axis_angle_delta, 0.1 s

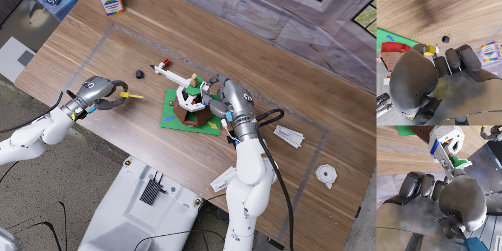R 577 -52 285, 2 76 -65, -100 4 1, 12, tips -32 -156 234, -32 -174 235, -13 -152 139, 9 -147 136, 26 -157 126. L 483 230 98, 40 -37 -84, 90 32 29, 15, tips -33 146 235, -33 170 235, -12 143 142, 9 141 144, 23 151 131. Camera 318 -134 956, 20 11 -97, 48 -88 0

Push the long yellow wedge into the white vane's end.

right position: -0.4 0.0 0.0; rotation: -0.01 0.00 -1.00 5.9; gripper: 0.0
left position: -0.4 -2.1 2.0; rotation: 0.49 -0.83 0.27 7.4; gripper: 0.0; middle: 0.0 0.0 0.0
